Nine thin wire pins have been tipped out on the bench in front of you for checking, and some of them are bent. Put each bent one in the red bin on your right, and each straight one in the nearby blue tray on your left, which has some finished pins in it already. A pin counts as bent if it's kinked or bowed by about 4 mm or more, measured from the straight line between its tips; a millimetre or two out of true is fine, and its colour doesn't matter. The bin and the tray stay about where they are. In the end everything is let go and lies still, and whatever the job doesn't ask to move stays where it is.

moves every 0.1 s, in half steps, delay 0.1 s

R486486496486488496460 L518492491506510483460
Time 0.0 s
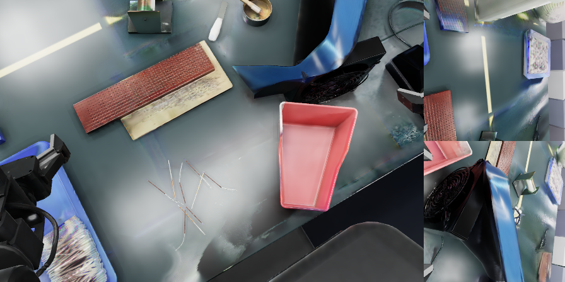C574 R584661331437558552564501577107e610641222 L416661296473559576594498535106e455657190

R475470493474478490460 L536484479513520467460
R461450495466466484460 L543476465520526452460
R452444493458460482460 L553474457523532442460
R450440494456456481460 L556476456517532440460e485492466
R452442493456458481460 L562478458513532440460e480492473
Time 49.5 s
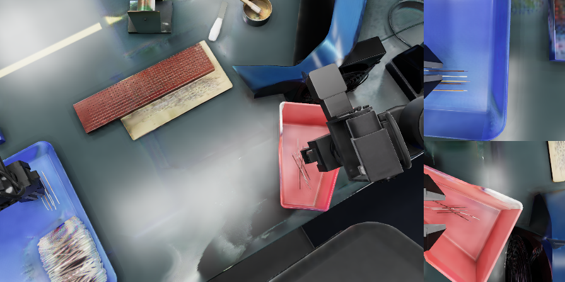C574 R546679297492598519593500537029e629591295 L404705280500600501585499553008e403605213

L501506498
L501504498
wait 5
L500464500
L500426500
L495416506502500501522
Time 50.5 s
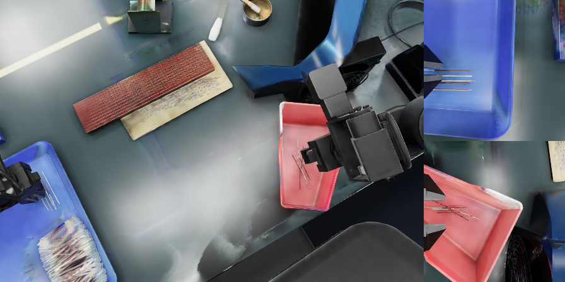C574 R546679297492598519593500537029e629591295 L405699279501600500585500553008e403603212

L497428507502500501522
L498460504502500501515
L496484505
L497494501
L497494501
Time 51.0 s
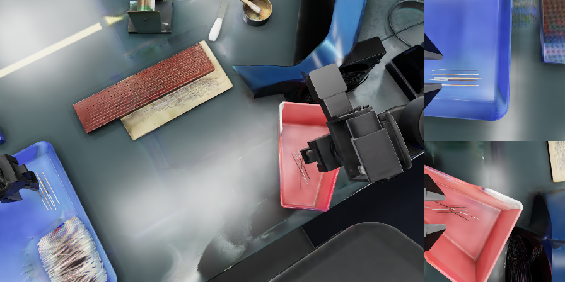C574 R546679297492598519593500537029e629591295 L405691280500600500585500553029e401599210

L495494502
L495494502
L497496501
hold
hold
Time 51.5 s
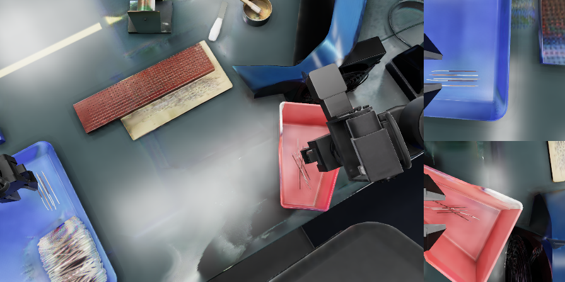C574 R546679297492598519593500537029e629591295 L404690280500600501585500553029e401599209

hold
hold
hold
hold
hold
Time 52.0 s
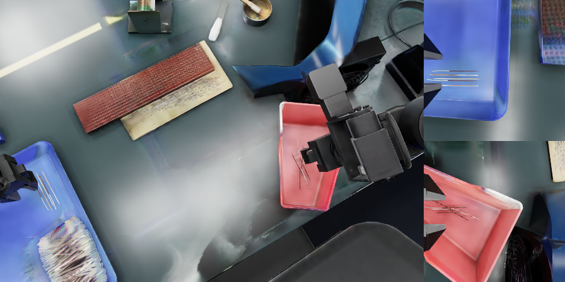C574 R546679297492598519593500537029e629591295 L404690280500600501585500553029e401599209

hold
hold
hold
hold
hold
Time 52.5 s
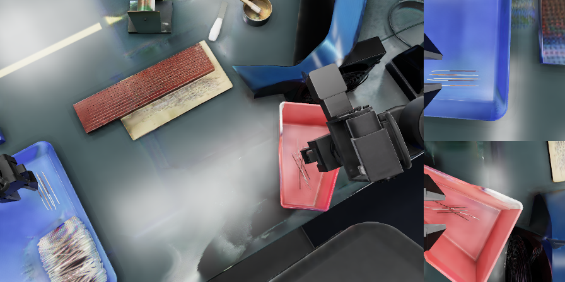C574 R546679297492598519593500537029e629591295 L404690280500600501585500553029e401599209

done
